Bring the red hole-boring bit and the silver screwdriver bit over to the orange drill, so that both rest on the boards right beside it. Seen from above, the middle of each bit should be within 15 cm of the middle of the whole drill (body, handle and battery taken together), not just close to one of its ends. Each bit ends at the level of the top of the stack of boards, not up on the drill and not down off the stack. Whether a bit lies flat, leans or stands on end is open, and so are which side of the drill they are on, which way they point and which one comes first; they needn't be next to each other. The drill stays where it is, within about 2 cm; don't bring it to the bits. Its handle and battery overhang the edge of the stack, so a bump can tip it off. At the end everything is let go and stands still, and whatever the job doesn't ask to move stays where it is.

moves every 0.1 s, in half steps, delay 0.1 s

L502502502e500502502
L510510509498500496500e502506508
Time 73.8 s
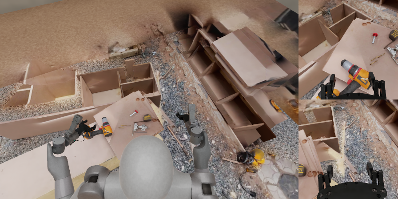C560 R569751366496556583600498507071e582745238 L405755347536558573590501455070e406730225

L521522517496500492500e503512516
L531534526497500490500e507516524
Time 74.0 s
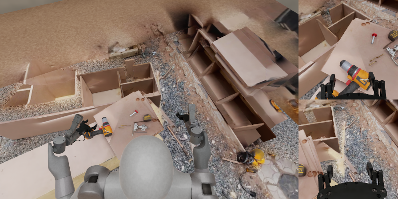C560 R569751366496556583600498507071e582745238 L406757348537558573589500455070e406731226

L544544535495500486500e510522533
L560550542493502484500e511524543
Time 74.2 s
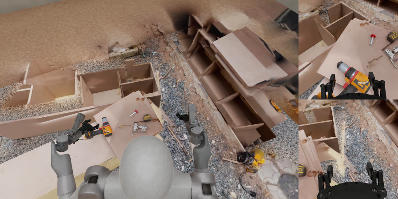C560 R569751366496556583600498507071e582745238 L410761351539558572589495455070e407733229

L573554548493504484500e513526551
L587558551491506483500e515526557
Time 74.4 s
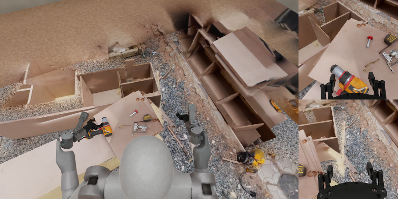C560 R569751366496556583600498507071e582745238 L416766355543558570589489455070e408735233

L603562552487508485500e514524565
L615562553487512487500e516522573
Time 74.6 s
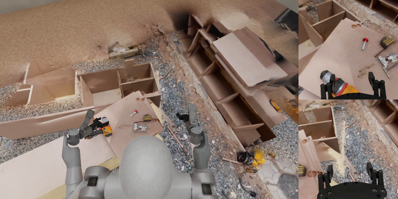C560 R569751366496556583600498507071e582745238 L425773360547558566587483454070e409738239

L623562551486514491500e517518577
L627562548486516495500e519514581
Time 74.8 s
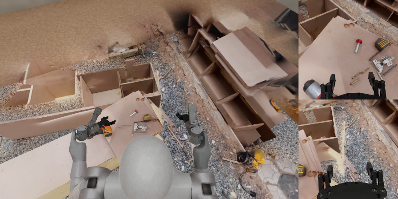C560 R569751366496556583600498507071e582745238 L437780365552559561584477451070e411740246

L630558542486518501500e521508585
L624556535486520507500e521502587
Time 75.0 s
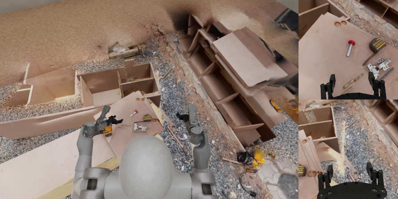C560 R569751366496556583600498507071e582745238 L450786370556562555581474447070e413741255

L616552531487520511500e521496589
L603550526489520517500e521488587
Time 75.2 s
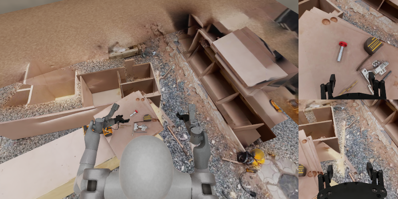C560 R569751366496556583600498507071e582745238 L462793373557567548578473443070e415741263

L587548523491522521500e521482587
L567546522492520526500e519476583
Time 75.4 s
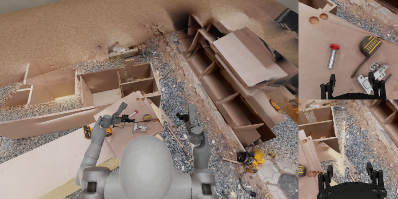C560 R569751366496556583600498507071e582745238 L472798375556572541575476439070e417740272

L543542525496518532500e517472579
L523534525500516534500e518468573
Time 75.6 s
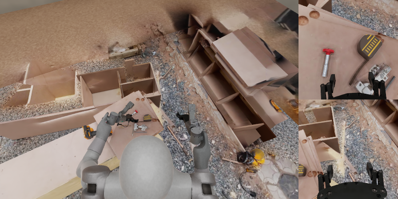C560 R569751366496556583600498507071e582745238 L478803377551579535573482434070e419737280

L504528528502514534500e516466565
L490522531502512534500e516466561
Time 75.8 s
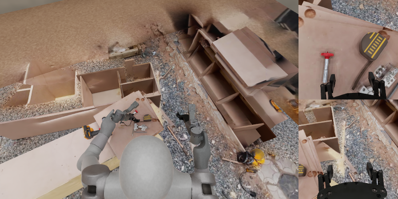C560 R569751366496556583600498507071e582745238 L480807379542584533571491430070e421734287

L478514535504510532500e517466555
L472506536506508530500e513466547
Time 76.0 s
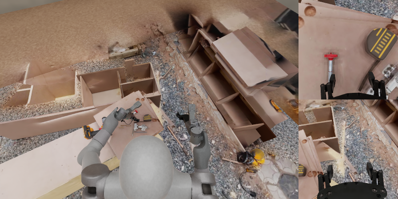C560 R569751366496556583600498507071e582745238 L478809382533589532569500427070e422731293

L466504534504506528500e512470539
L470498530505504522500e510476531
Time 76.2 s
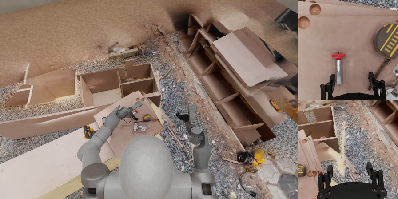C560 R569751366496556583600498507071e582745238 L475810386524591533566509426070e423728297

L476496525505502516500e507482520
L485498513501500510500e503488512
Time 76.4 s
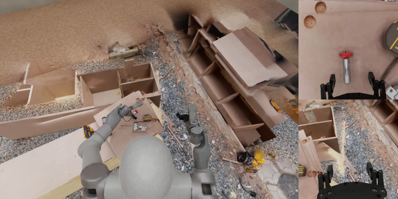C560 R569751366496556583600498507071e582745238 L472810389518592534564515425070e424725300

L496498506e502494506
hold
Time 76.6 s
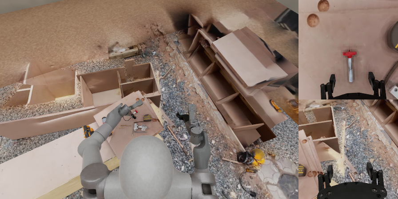C560 R569751366496556583600498507071e582745238 L471810390515593534564517425070e424724301

hold
hold
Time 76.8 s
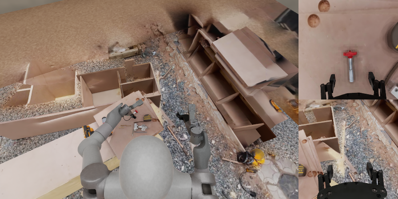C560 R569751366496556583600498507071e582745238 L471810390515593534564517425070e425724302

hold
L498506502500500500460
L498510504500502500460
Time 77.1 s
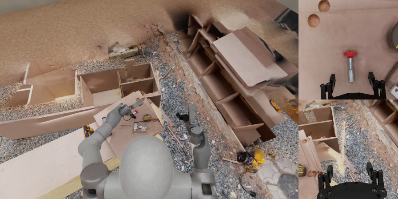C560 R569751366496556583600498507071e582745238 L471810390515593534564517425070e425724302

L498510504500502500470
L500508504502502500489
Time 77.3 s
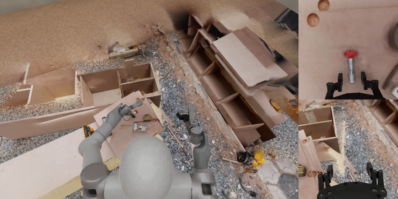C560 R569751366496556583600498507071e582745238 L471811390515593534564517425035e425724302

L500510504
L498512502
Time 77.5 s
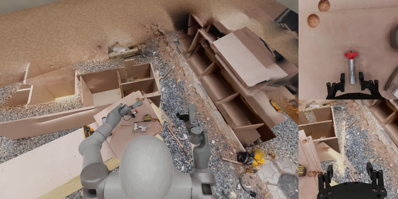C560 R569751366496556583600498507071e582745238 L471812391516592535563518425029e426724302

L498512502
L500512500
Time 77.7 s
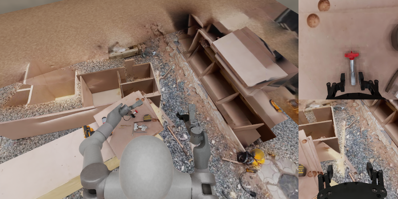C560 R569751366496556583600498507071e582745238 L470813391516592535563518425029e426724302

L500510498
L500510498
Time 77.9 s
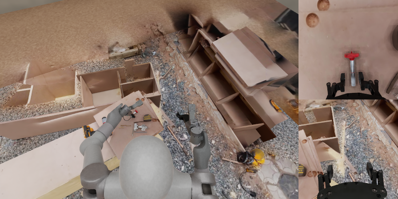C560 R569751366496556583600498507071e582745238 L471814391516592535563518425029e427725302

L498512498
L500512498
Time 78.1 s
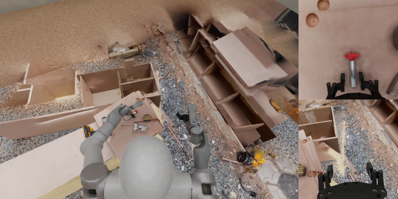C560 R569751366496556583600498507071e582745238 L471814392516592535563518425029e427725302

L498512498
L500510496
